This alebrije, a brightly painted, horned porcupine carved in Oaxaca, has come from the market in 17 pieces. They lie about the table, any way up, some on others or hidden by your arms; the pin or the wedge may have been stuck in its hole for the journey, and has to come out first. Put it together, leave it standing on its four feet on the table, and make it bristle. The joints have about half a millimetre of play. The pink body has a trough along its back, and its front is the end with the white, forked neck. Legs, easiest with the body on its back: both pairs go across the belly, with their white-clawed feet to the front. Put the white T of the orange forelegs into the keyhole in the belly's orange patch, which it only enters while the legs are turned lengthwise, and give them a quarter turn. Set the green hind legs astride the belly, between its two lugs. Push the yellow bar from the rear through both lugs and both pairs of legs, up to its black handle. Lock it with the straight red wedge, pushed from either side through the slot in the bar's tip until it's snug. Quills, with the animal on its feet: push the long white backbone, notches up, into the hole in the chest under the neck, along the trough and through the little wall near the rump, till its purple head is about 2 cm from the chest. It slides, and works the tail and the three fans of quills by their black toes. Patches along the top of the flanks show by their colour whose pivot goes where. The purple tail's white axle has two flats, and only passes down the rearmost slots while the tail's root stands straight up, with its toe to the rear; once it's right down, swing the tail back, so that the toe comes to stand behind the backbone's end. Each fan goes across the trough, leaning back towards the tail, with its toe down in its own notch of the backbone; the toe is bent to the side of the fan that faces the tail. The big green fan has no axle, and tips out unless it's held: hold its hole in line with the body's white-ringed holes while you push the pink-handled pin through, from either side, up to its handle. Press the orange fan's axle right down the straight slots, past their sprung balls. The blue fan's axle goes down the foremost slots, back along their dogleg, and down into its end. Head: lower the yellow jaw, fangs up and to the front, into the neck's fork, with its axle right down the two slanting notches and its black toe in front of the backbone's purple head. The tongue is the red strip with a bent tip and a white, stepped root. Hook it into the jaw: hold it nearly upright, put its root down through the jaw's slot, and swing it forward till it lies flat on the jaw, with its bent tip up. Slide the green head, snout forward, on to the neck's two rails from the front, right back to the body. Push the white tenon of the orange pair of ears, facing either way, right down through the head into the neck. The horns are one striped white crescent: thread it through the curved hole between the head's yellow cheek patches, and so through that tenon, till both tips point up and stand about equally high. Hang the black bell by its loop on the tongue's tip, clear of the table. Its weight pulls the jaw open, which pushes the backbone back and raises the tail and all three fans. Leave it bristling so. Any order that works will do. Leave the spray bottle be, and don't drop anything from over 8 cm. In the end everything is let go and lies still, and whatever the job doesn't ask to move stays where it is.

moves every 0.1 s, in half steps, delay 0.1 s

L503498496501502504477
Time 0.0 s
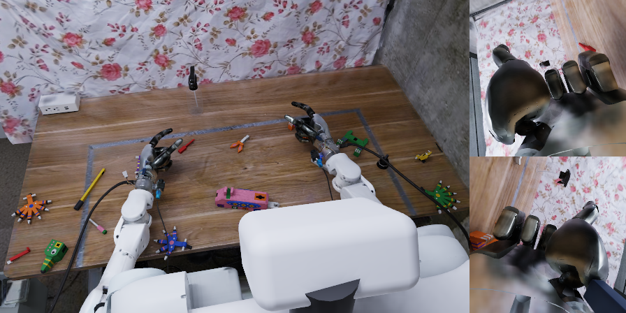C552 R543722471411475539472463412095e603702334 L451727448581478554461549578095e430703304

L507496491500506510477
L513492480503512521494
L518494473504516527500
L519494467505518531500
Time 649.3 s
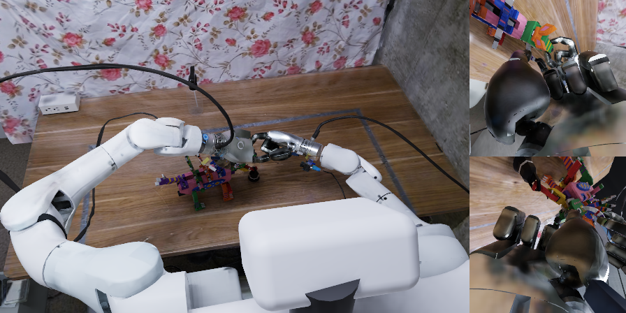C552 R511726429412534468534500406020e609698336 L500716415496591542593488533016e404655333

L501510494519502507500
L503508494516502504500
L500506498508500503482
L501504496502498500482
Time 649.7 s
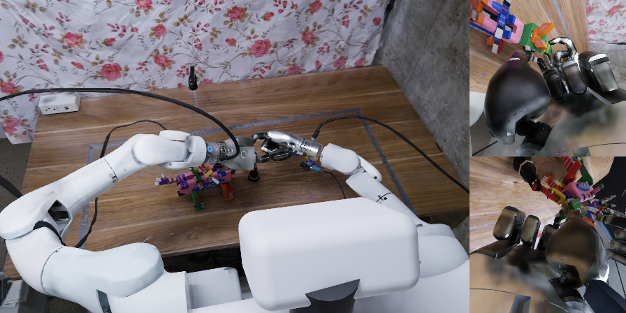C552 R511726429412534468535500406020e609698336 L500717415492584553595489531011e403656330

hold
hold
hold
hold
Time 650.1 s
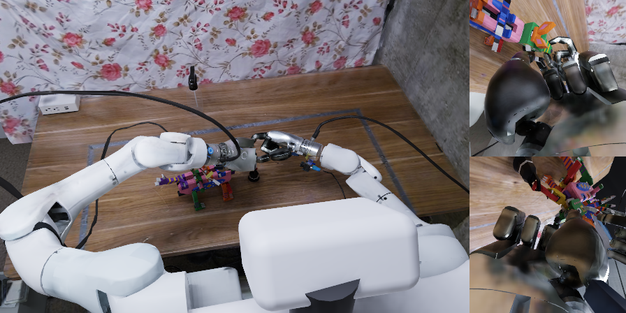C552 R511726429412534468535500406020e609698336 L500717415492584554594489531005e402657329

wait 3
L498502502502500498498
L498502502505498497498
L498506502512498500498
L498508502518498503498
L498510500517498505498
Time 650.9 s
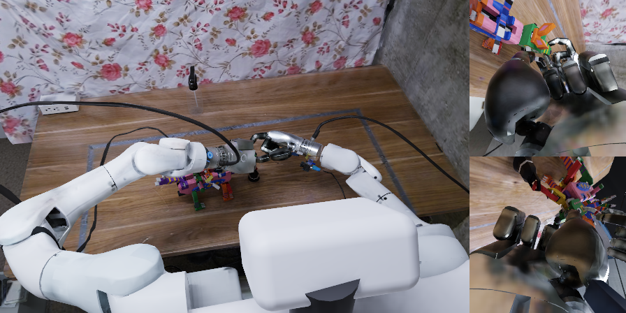C552 R511726429412534468535500406020e609698336 L500718415492580559594487531005e401658327

L498510500519500507498
L498510500519500507498
L498510500519498507498
L498510500519500507498
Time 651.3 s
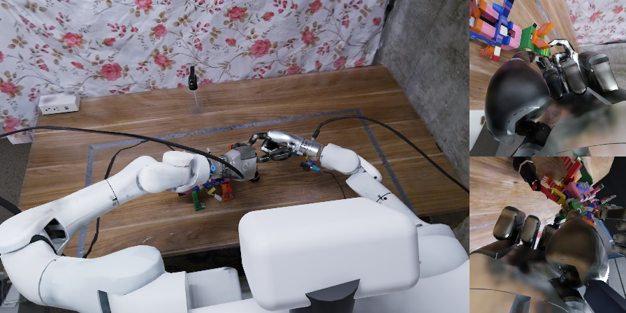C552 R511726429412534468535500406020e609698336 L500719416488570570595487529005e401661323

L498510500519500507498
L498510502519500507498
L498510502519498507498
L498510502519498507498
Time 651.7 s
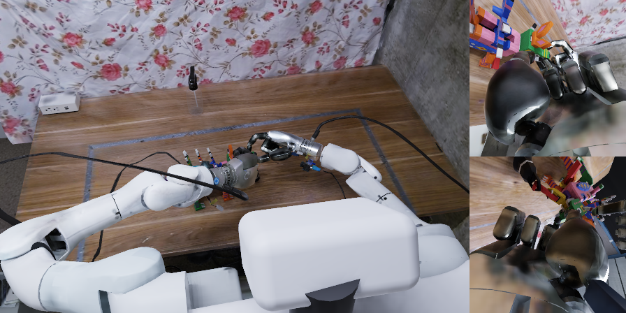C552 R511726429412534468535500406020e609698336 L499721416485558580596489527005e400664320

L498510502519500507498
L498510502517500507498
L497512504517498507498
L497512504519498507498e507528483
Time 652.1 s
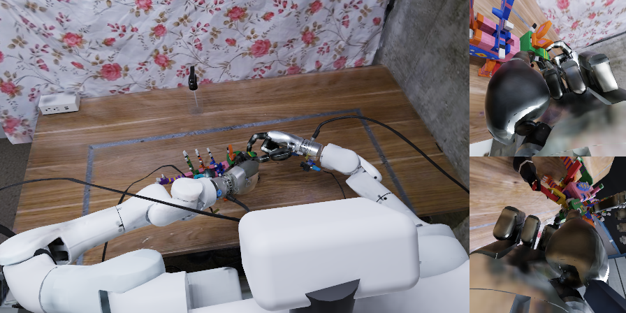C552 R511726429412534468535500406020e609698336 L499722417482545587596490525005e401667318

L497512504519500507498e509528483
L497510504514500504498
L497508504510498504498
L498506502506498503498
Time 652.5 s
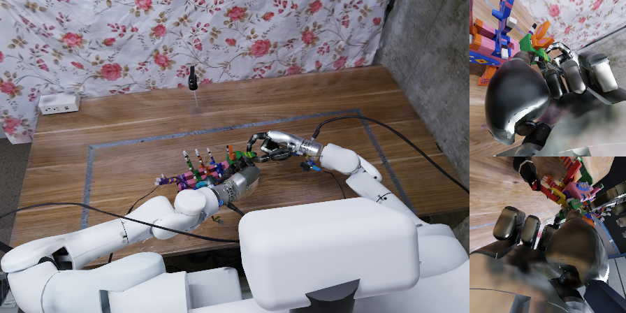C552 R511726429412534468535500406020e609698336 L499723418480533592597492524005e402671315

L498506502
L498504502
L498504502
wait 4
R500500500500500500526 L498502500500500500517
R500500500500500500526 L498502500500500500517
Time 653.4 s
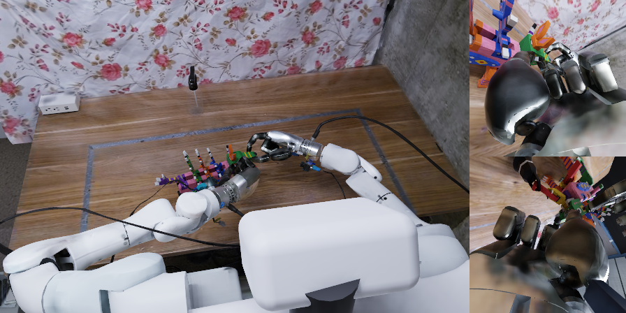C552 R511726429412534468535500406020e609698336 L499724418479531593597492524005e402672315

R500500500500500500518 L500502500500500500510
hold
hold
hold
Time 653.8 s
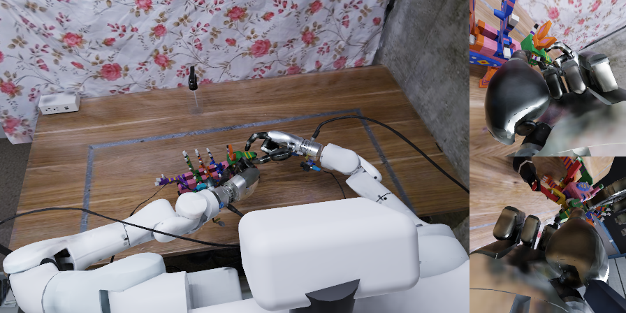C552 R511726429412534468535500406039e609698336 L498724418479531593597492525016e402672315

hold
R508498503 L503496492
R514496504 L504494486
R532484505 L505486468496500501500
R546472503500500502500 L505478454493500503500
R551460488499500504500 L501468458489500506500
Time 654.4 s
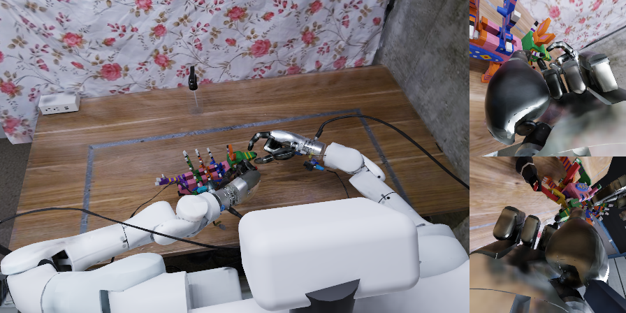C552 R515725429412534467535500406039e611697336 L499723414478533592597493525016e402671314

R545456471499500504500 L493464467482498511500
R537462467499498504500 L491458482488498512500
R536462463 L492450489488498512500
R537458459499500504500 L488456484482496513500
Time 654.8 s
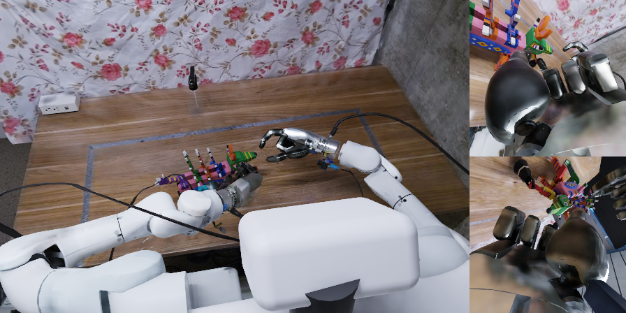C552 R523716424411531466536500407039e618695330 L497720406474544586596504527016e400666316

R532462462499500504500 L493452493486498512500
R525474471499500504500 L491446493484498514500
R522478477 L486446484477498517500
R514486488 L485436490477498519500
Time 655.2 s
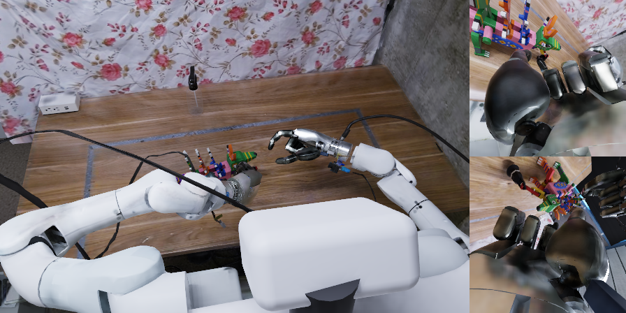C552 R528710417411528465537501407039e625692324 L494716399466557575594518528016e401660324

R505494497 L486438496481496515500e525464563
L493448503490498511500e521474546
L498462502491500509500
L495474495489500508500
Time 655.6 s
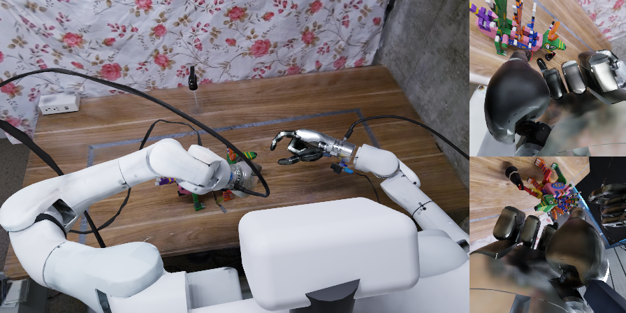C552 R529709416411528465537501407039e626692322 L491708396459564565591532527016e404653335

L494474499493500509500
L494478497493500507500
L497480495493500505500
L498486500
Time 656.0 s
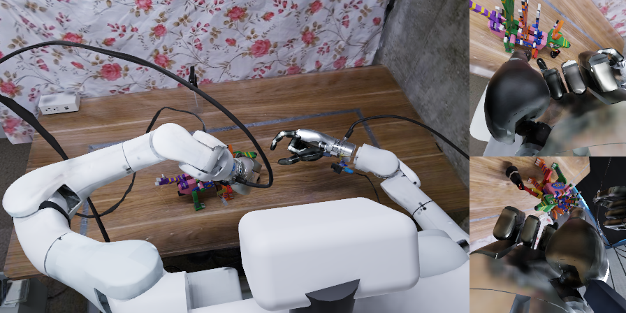C552 R529709416411528465537501407039e626691322 L490704394455567559589538525016e407649339

L498486500497500504500
L497486493493498505500
L496486497495500505500
L500488502e503474509
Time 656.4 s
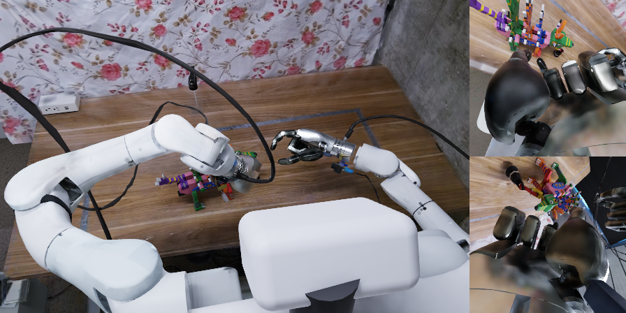C552 R529709416411528465537501407039e626691322 L489703393452568555588542524016e408646342

L502494502e499480504
L499494504
L500494502
L500496502
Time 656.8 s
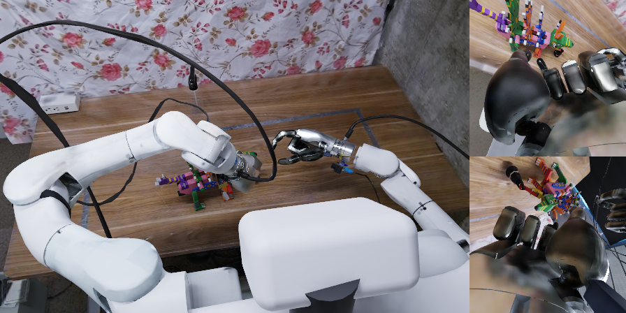C552 R529709416411528465537501407039e626691322 L489702393452568555587543523016e408643343

L500496500
L500496500
hold
hold
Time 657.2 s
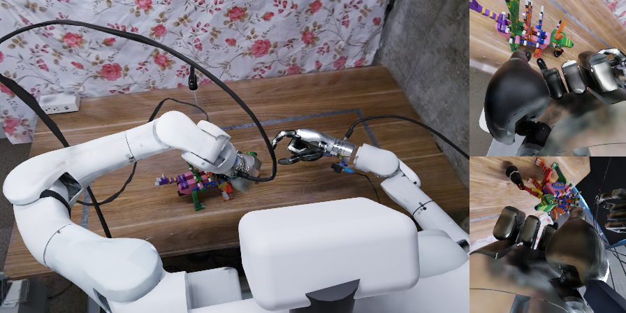C552 R529709416411528465537501407039e626691322 L489702393452568555587543523016e408643343

hold
hold
hold
hold
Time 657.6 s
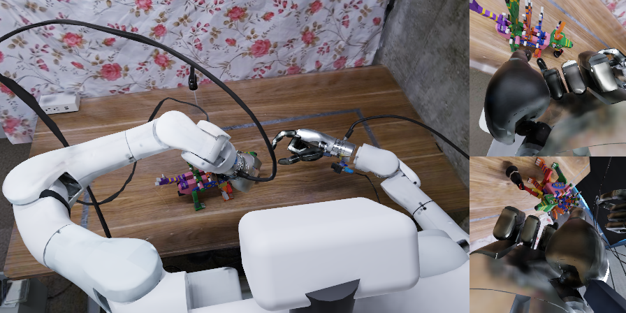C552 R529709416411528465537501407039e626691322 L489702393452568556587543524016e408643342

hold
hold
hold
hold
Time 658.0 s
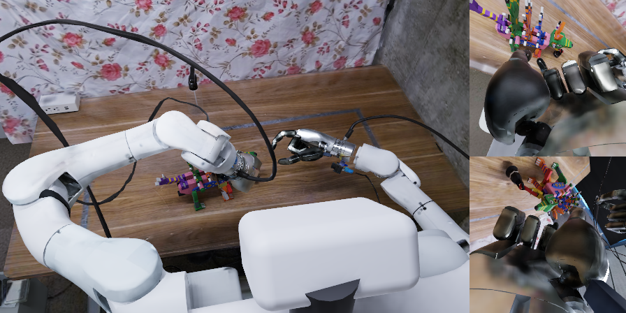C552 R529709416411528465537501407039e626691322 L489702393452568556587543524016e408643342

done
